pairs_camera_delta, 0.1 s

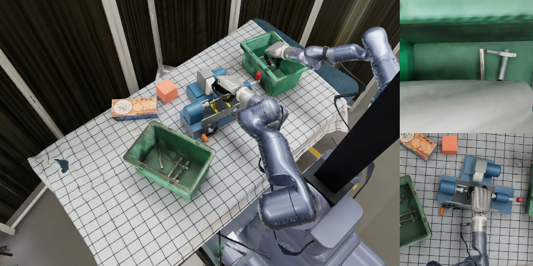R 342 -314 1380, -11 63 77, -48 -71 51, 22, tips -12 96 116, -28 115 142, -27 72 89, -41 85 76, -54 84 63. L 92 -149 1195, -19 42 89, -33 -88 35, 24, tips 1 99 112, 18 122 136, 22 85 85, 38 88 75, 62 88 84. Camera 1081, 0 -53 -85

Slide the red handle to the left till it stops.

R: position x=-6 y=-13 z=-32 rotation rx=-0.4 ry=+1.7 rz=-0.5 grip=+8 thumb thumb_x=+0 thumb_y=+0 thumb_z=+0 index index_x=+0 index_y=+0 index_z=+0 | L: position x=+2 y=+4 z=-9 rotation rx=-3.7 ry=-0.8 rz=+5.2 grip=+7 thumb thumb_x=+0 thumb_y=+0 thumb_z=+0 index index_x=+0 index_y=+0 index_z=+0 middle middle_x=+0 middle_y=+0 middle_z=+0 little little_x=+0 little_y=+0 little_z=+0
